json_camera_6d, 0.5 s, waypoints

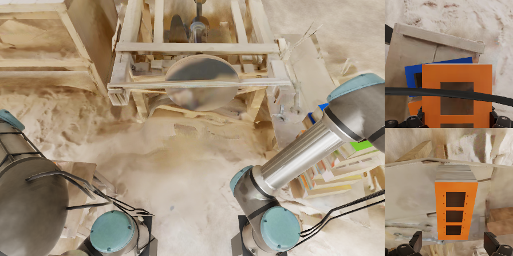R 724 -90 916, -51 40 76, -15 83 -54, 87. L -664 186 790, 0 54 84, -98 15 -9, 78. Camera 937, 0 -54 -84
{"right": {"position": [0.724, -0.090, 0.916], "rotation": [0.847, 0.386, 0.365, -0.148, 0.831, -0.536], "gripper": 0.087}, "left": {"position": [-0.664, 0.186, 0.790], "rotation": [0.173, 0.830, -0.530, -0.985, 0.147, -0.091], "gripper": 0.078}}

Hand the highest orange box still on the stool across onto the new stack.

{"right": {"position": [0.724, -0.093, 0.914], "rotation": [0.849, 0.384, 0.362, -0.148, 0.832, -0.534], "gripper": 0.088}, "left": {"position": [-0.664, 0.184, 0.788], "rotation": [0.172, 0.832, -0.528, -0.985, 0.145, -0.093], "gripper": 0.060}}
